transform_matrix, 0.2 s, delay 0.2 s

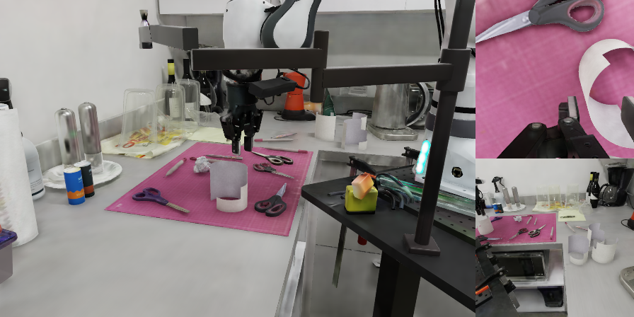R 267 388 141, 0 -1 -100, -40 92 -1, 40. Camera -506 759 413, 86 -40 -33, -42 -91 0
matrix: -0.917 -0.398 0.005 0.267 -0.398 0.917 -0.006 0.388 -0.002 -0.008 -1.000 0.141; gripper: 0.040

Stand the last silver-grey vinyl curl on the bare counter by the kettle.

matrix: -0.916 -0.401 0.003 0.276 -0.401 0.916 -0.003 0.387 -0.002 -0.004 -1.000 0.092
